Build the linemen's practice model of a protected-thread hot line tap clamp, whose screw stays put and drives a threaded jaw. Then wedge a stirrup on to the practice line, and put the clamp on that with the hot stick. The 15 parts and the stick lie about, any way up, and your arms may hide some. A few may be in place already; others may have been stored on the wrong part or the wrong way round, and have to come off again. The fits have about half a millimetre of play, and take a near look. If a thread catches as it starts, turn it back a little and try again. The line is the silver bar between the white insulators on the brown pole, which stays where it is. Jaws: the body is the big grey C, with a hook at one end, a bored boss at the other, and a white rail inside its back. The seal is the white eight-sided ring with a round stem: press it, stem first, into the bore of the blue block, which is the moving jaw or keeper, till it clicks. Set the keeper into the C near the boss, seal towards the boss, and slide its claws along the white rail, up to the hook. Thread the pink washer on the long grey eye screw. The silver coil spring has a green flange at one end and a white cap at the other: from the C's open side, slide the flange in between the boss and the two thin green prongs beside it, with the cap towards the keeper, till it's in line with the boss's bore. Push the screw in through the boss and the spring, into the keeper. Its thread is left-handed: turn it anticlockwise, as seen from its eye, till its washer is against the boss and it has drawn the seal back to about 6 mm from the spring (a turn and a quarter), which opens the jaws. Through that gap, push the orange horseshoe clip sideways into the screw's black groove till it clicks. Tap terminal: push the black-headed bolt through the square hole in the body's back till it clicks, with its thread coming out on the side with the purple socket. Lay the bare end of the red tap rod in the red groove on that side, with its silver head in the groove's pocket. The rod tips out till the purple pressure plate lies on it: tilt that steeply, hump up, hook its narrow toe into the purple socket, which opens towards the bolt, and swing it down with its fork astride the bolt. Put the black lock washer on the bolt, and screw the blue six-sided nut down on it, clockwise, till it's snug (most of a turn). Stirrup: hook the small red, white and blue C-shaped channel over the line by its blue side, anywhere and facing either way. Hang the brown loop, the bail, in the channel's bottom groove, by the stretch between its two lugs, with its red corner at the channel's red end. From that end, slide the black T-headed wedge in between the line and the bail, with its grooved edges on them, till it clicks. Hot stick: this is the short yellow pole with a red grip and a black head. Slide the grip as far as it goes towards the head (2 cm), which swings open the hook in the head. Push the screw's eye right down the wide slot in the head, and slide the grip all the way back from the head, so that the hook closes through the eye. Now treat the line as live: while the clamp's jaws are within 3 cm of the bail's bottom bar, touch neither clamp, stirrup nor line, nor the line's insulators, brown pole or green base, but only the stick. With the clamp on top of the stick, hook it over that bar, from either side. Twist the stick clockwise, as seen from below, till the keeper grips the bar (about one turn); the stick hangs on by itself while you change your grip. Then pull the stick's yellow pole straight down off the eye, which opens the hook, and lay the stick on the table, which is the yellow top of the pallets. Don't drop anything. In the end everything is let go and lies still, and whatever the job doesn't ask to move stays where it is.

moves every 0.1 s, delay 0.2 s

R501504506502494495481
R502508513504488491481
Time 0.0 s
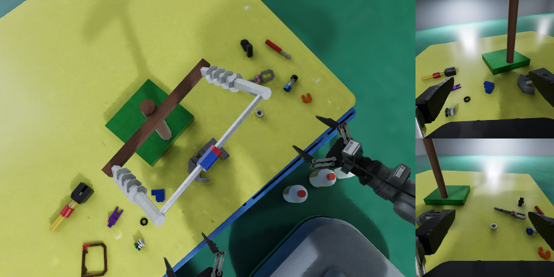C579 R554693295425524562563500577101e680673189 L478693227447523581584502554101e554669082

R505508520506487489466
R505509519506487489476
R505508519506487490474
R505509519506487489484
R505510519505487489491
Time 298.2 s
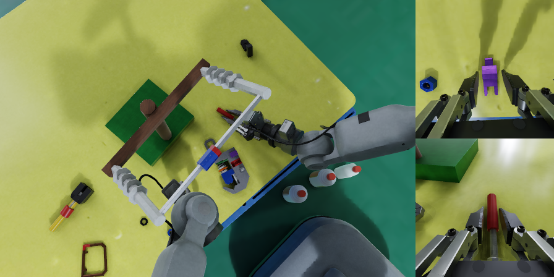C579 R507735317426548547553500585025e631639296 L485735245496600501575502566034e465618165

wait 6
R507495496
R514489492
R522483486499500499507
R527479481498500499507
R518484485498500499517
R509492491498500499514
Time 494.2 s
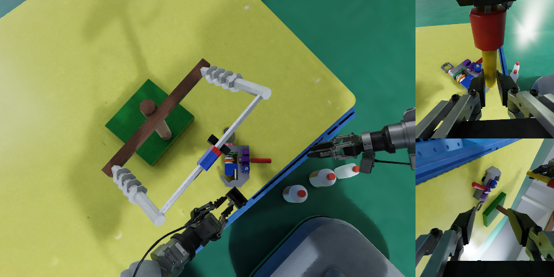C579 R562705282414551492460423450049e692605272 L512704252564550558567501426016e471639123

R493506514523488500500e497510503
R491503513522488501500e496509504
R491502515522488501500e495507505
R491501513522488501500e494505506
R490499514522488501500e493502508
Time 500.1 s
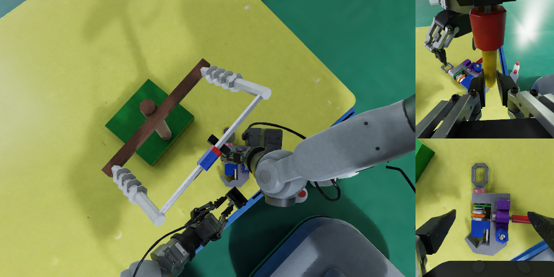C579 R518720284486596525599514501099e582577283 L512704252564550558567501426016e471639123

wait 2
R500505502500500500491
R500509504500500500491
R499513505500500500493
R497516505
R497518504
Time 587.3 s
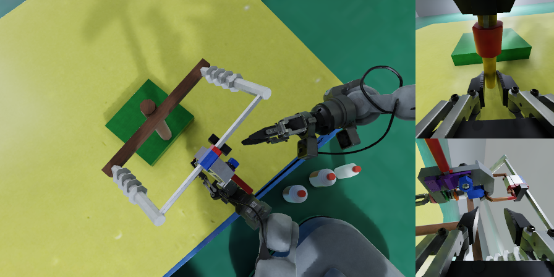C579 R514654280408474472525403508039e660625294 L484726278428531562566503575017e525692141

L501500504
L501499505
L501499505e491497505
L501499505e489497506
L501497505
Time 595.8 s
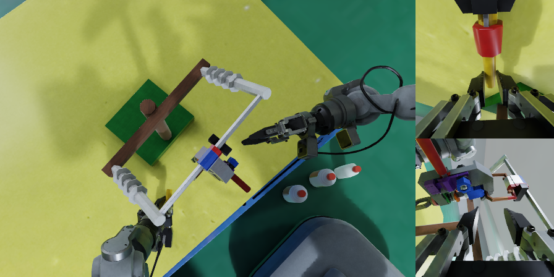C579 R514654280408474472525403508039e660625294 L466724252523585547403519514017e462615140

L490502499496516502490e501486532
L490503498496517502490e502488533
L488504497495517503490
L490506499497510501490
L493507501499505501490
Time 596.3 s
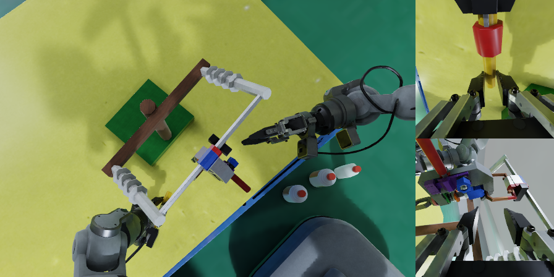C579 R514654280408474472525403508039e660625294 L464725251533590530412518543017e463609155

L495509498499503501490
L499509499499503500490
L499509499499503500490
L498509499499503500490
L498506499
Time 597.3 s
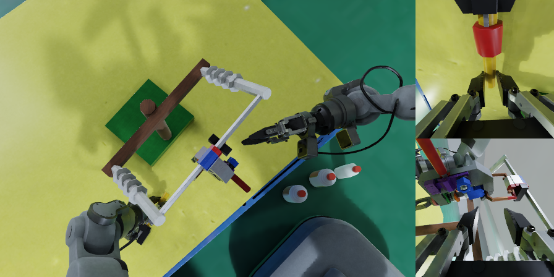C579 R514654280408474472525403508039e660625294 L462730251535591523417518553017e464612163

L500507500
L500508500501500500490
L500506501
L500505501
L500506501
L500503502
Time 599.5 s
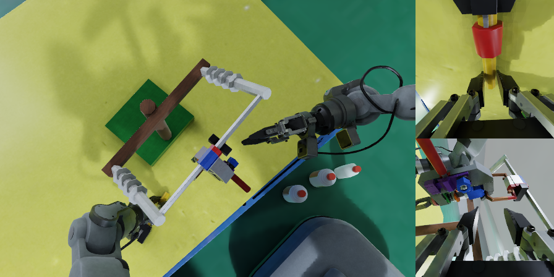C579 R514654280408474472525403508039e660625294 L462735251536590525418518554022e464614164

hold
hold
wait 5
R509503503 L497491498
R519505506 L493482496
R523509508 L489476495
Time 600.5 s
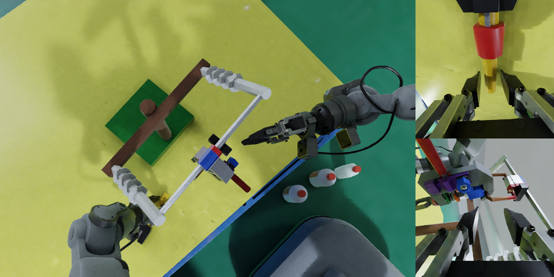C579 R514653280408474472525404508039e660624293 L462734250537590524418519554028e464614164

R523509508 L489476494
R513506504 L494487495
R512506505 L494489495
R514505504 L494488493
R515506506 L492486494
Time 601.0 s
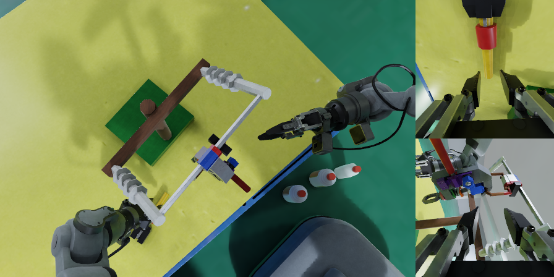C579 R523656283408474472525404508039e666623291 L458725249537589525418518554028e463609160

R508504503 L495492496
R503502501 L497494496
R501502500 L497494495
L495493496
L496494496
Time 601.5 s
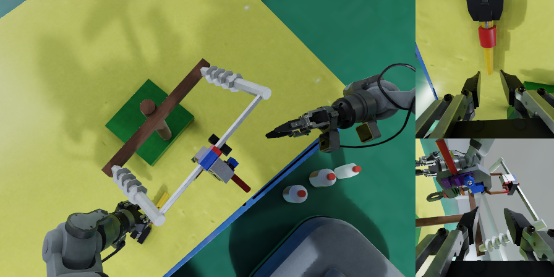C579 R527657284408474472525403508039e668622290 L456720247537589525418518554028e463607158

L496494496
L496494495
L496495496
L498498497
L498500498
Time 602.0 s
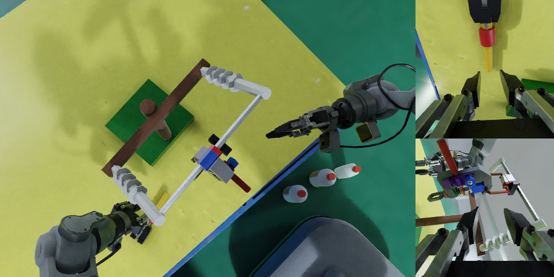C579 R527657284408474472525403508039e668622290 L455717246537589525418518554028e463605157

L498501497
L498501497
L499500498
L499500498
L498501498
L498501498
L498500497
L499500497
L499501498
L499501498
L499501498
L499501498
L499501498
L499500498
L499500498
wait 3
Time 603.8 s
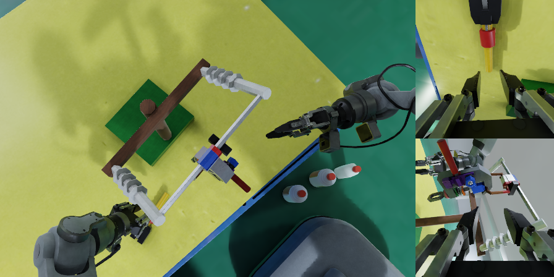C579 R527658284408474472525403508039e668622290 L455717246537590525418519554028e463605156

hold
hold
hold
hold
hold
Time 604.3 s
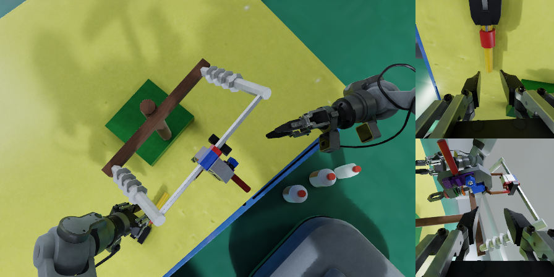C579 R527658284408474472525403508039e668622290 L455717246537590525418518554028e463604156

done
